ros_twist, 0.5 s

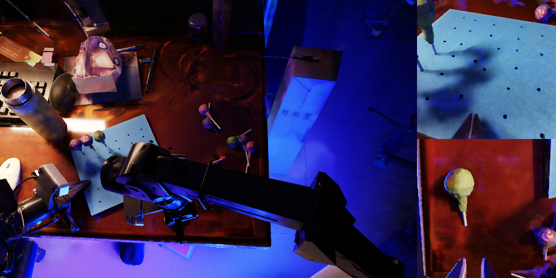R 327 -48 76, -3 -19 -98, 93 -36 4, 14. L 497 123 17, 17 -91 -38, -98 -19 0, 0. Camera 158 -3 766, 36 -21 -91, -51 -86 0

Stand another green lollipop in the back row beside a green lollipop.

right_twist: {linear: {x: -0.002, y: 0.024, z: 0.005}, angular: {x: 0.01, y: 0.00, z: -0.02}}
right_gripper: {position: 0.015}
left_twist: {linear: {x: -0.001, y: -0.001, z: 0.000}, angular: {x: 0.00, y: 0.00, z: 0.00}}
left_gripper: {position: 0.000}
